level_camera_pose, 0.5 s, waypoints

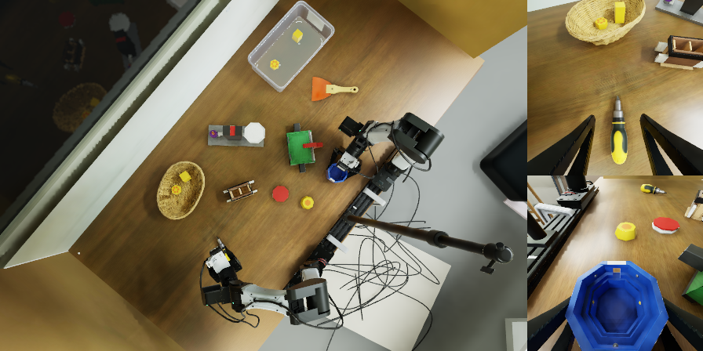R 285 1394 92, -50 48 -72, -82 1 58, 74. L -157 1320 -205, -35 72 60, 86 0 50, 54. Camera 1424, 0 100 6, 100 0 0
R571848273450548428418501558074 L461830199465572560586500550054

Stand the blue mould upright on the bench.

R571848272449545427418500558034 L461830199465572560586500550055
